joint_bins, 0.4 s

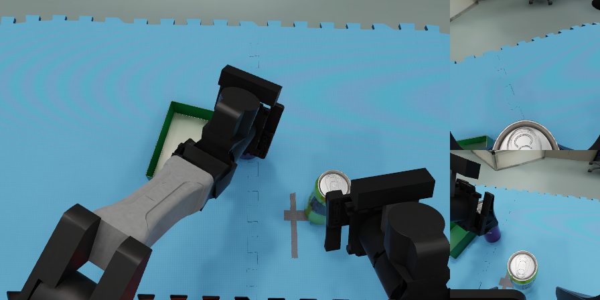R joints 11 68 36 0 1 0, 337 -183 197, 83 16 -53, 19 -98 1, 74. L joints -30 131 89 8 -5 -3, 518 -30 101, 75 -33 -57, -40 -91 0, 55. Camera 121 3 918, 39 1 -92, 2 -100 0

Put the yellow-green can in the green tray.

128 152 126 151 127 128 255 128 118 139 106 126 126 141
